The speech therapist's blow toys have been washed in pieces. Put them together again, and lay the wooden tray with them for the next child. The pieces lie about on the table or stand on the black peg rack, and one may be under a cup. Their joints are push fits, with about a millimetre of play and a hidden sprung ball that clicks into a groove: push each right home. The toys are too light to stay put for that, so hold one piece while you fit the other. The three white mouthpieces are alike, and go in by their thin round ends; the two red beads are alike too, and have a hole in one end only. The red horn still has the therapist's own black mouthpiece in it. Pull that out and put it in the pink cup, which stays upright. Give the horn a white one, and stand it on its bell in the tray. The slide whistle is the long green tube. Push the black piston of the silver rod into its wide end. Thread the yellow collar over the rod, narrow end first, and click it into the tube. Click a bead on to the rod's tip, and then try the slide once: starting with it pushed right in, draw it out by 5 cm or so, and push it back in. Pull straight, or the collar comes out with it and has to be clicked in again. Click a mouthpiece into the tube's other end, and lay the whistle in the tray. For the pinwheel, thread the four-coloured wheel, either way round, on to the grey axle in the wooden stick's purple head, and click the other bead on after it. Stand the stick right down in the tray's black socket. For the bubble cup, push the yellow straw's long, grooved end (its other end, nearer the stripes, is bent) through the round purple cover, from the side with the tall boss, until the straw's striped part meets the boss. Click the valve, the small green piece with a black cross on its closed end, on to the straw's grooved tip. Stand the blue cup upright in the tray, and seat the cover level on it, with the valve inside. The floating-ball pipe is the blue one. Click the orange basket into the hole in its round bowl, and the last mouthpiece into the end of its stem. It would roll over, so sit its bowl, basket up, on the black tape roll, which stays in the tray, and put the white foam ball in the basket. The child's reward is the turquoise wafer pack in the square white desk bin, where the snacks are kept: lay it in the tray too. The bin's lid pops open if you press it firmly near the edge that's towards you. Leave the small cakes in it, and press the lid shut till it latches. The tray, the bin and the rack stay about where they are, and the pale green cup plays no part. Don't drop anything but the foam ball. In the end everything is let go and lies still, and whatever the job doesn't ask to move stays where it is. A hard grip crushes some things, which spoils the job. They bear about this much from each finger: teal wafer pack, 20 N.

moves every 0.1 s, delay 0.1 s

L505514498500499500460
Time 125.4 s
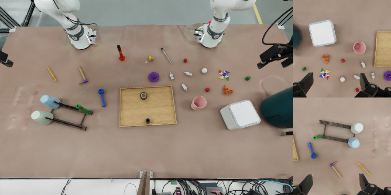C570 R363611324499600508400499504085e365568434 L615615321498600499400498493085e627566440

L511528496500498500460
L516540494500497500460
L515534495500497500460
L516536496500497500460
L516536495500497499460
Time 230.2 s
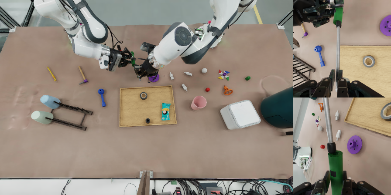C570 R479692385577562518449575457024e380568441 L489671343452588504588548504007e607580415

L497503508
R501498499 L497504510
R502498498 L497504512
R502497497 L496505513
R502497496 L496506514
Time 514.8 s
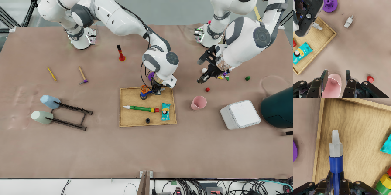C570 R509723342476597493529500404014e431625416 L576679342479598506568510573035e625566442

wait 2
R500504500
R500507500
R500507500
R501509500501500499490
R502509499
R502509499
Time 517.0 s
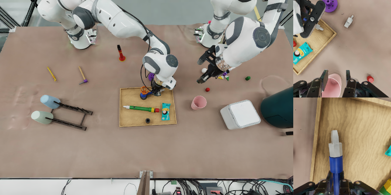C570 R509727342475597493529500404014e432628416 L576679342479598506568510573035e625566442

R502502501
R502502501
R502502501
R502502501
R502502501
R502502501
R502502501
R501502501
R501501501
R501501501
hold
R500500500
R500500500500500499527 L506508511501493496523
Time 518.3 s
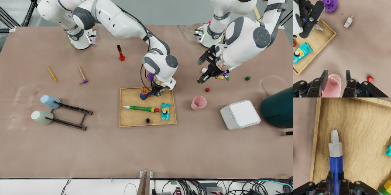C570 R509728342476597493529501404014e431628415 L576679342479598506568510573035e625566442

R500500500500500499527 L512517522502487491523
R500500500500500499527 L511517522502487491521
R499493503501500500517 L513521529502485490508
R498486505501500501506 L516522533500482489500
R499485506 L515516528499485491500
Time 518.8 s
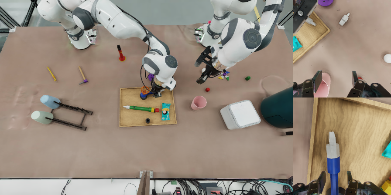C570 R510728341478597493529499404041e431628415 L579684347489599509560500580057e624566443

R500475506 L516517532498484491500
R501467506 L518517535498482490500
R500469507 L516512530497485492500
R500465508 L517514533496483491500
R500463508501501503500 L520516535496481490500
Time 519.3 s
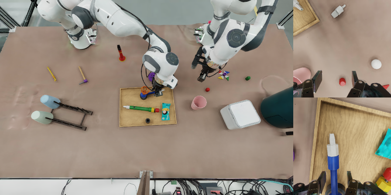C570 R511722341479597492529499404041e431626415 L584693356501600510543491590057e624566444

R498470508501500503500 L517512529496485492500
R497477507501500503500 L518515532495484491500
R496486507501500503500 L520517534494482490500
R495491507501500503500 L517513528494485492500
R495492507501500503500 L518515532494484491500
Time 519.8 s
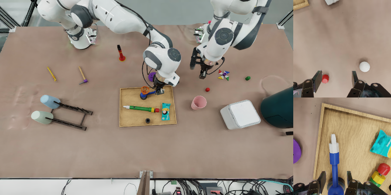C570 R513716341479598493529499404041e431625415 L589700366514599510524487596057e625565447

R495492506501500503500 L520517534493483490500
R494492506501500503500 L517513528494486492500
R494492506501500503500 L518516531493485491500
R494492506501500503500 L519517530492484491500
R494492506501500503500 L517514526492486492500
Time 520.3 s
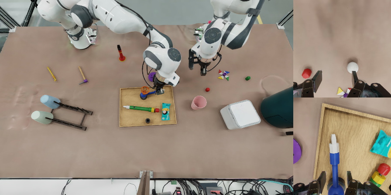C570 R513716341479598493529499404041e431625415 L594707376526596510505489599057e624565448

R494492506501500503500 L515515525493487493500
R496492505 L514514522493488494500
R498493504 L514514519493489494500
R499495503 L512514516494490495500
R500497502 L509512513495493497500
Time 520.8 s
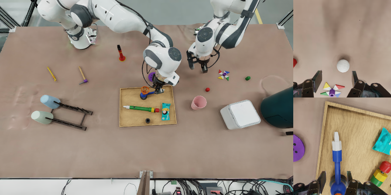C570 R511714343477597494529501404041e431624416 L599712383535593509489495599057e623565448

R499499502 L508512509496495499500
R499499501 L507513506497497500500
L507514505497497500500
L506515505498497500500
L506516506498498500500
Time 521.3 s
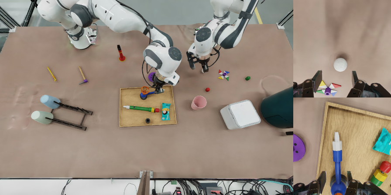C570 R511714343477597494529501404041e431624416 L601714385537592508485498599057e622565448

L505516506
L504513505
L502510505
L502507504498498501500
L502506504498498501500
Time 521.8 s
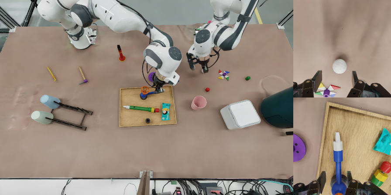C570 R512714343477597494529501404041e431624416 L602717386538592508484498599057e621566446

L502505504498498501500
L502505504498498501500
L502506504
L501506504
L501506504
L501505504
L501505504
L501506504
L501506504
L501506504
L501505504
L501506504
L502505504
L502504503
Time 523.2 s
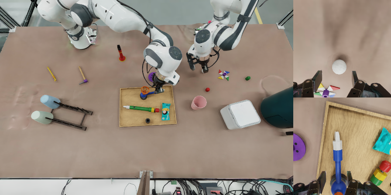C570 R511714343477597493529500404041e431624416 L602717386538592508483498599057e621566445

L502504502
L502504502
L501504502
L501504503
L501504503
L501504503
L501504503
L505513504499500501500
L508521504499501501500
L508519504
L508521504
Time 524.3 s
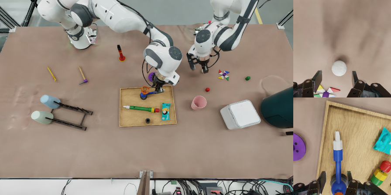C570 R511714343477597494529501404041e431624416 L603720386537593506484500599057e621566444

L507519502500501500500
L506517501
L506516501
L506514501
L506512500
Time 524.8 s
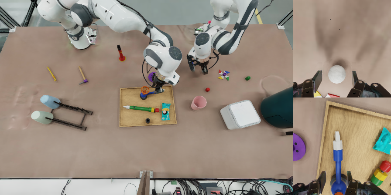C570 R511714343477597494529501404041e431624416 L605727387537593505486500599057e619567438

L506510500
L506510500
L505507499
L505507499
L505506499
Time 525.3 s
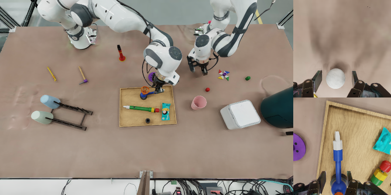C570 R511714343477597494529501404041e431624416 L606730388537593506486500599057e618568434

L504504499
L504503499
L503502498
L503501498
L503501498
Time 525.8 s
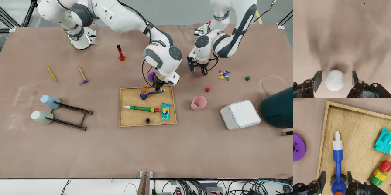C570 R511714343477597494529501404041e431624416 L607731388537593506486500599057e618569433

L503501498
L503501498
L503501498
L503501498
L503501499
L502500499
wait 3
